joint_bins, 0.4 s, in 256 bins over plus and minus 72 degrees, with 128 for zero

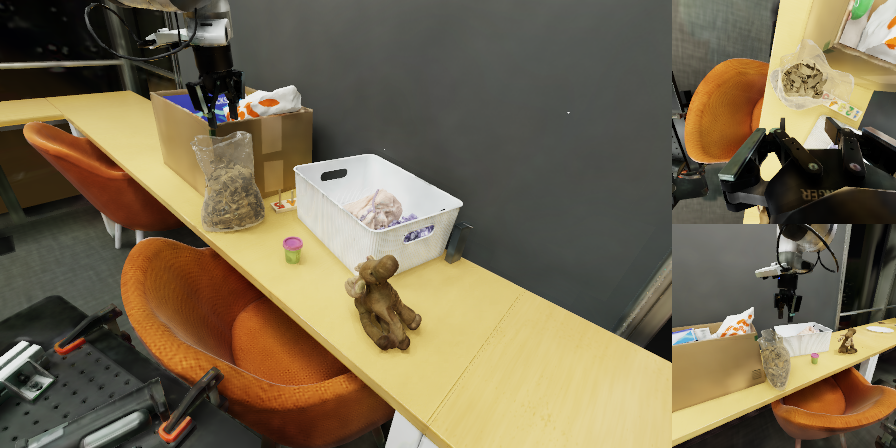R joints 20 29 -7 -81 5 118 102, 710 195 308, 11 5 -99, 99 1 11, 61. Camera 169 -428 537, 74 42 -53, 53 -85 7

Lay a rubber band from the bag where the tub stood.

130 142 129 151 130 115 141 174
